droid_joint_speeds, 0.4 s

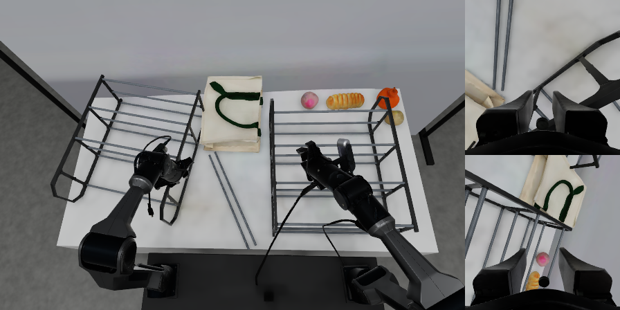R joints 24 77 -56 0 28 90, 331 -133 303, 64 34 -69, 62 31 72, 40. L joints -9 93 -61 1 54 -47, 312 260 178, 13 -5 -99, -60 79 -12, 24. Camera 18 7 1084, 38 8 -92, 2 -100 -8

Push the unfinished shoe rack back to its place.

[0.00, 0.00, 0.00, 0.00, 0.01, 0.00, 0.60, 0.22, -0.01, 0.00, -0.04, 0.02, 0.24, 0.75]
